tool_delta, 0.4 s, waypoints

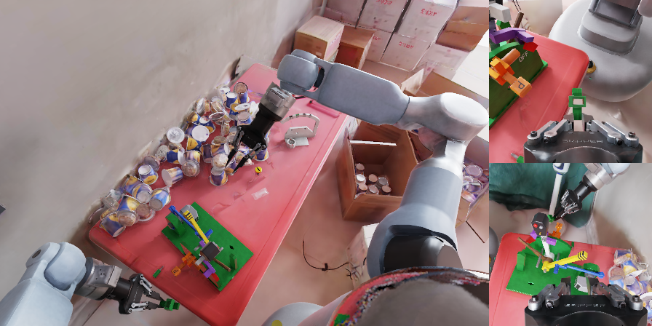R -37 606 441, -56 71 -43, -79 -30 53, 23. L -223 821 146, 52 85 -7, -13 -1 -99, 13. Camera 906, 0 80 60, 100 0 0

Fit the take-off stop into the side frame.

R591542480497511506500 L538465442532521491487
